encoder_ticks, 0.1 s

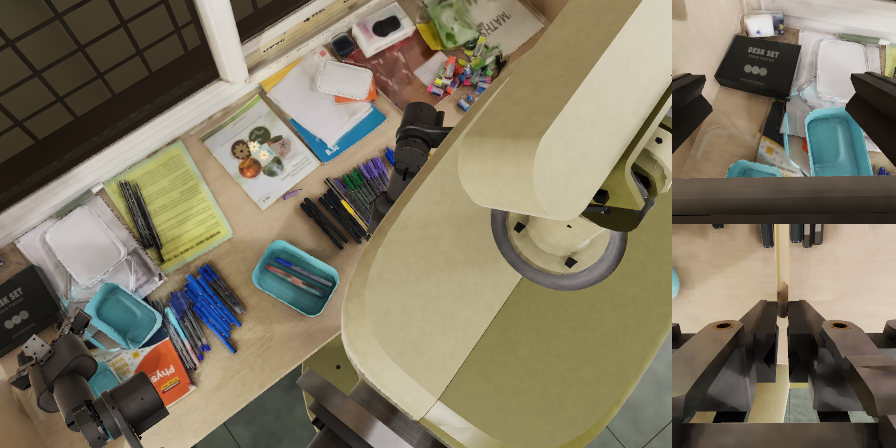R joints -100 86 63 -81 11 69 39, 235 -146 70, -5 19 -98, -27 -95 -17, 5. L joints -79 -90 106 -100 19 45 -21, 586 402 253, 72 0 -69, -2 -100 -2, 78. Torso joints 433. Base. Camera 104 186 1287, 19 -24 -95, -79 -61 0
912,3029,2769,1125,2168,2828,2488,5,1152,1020,3251,914,2268,2558,1811,78,433,0,0,2048

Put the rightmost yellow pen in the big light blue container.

988,3127,2737,1208,2145,2843,2380,0,1152,1020,3251,914,2268,2558,1811,78,433,0,0,2048
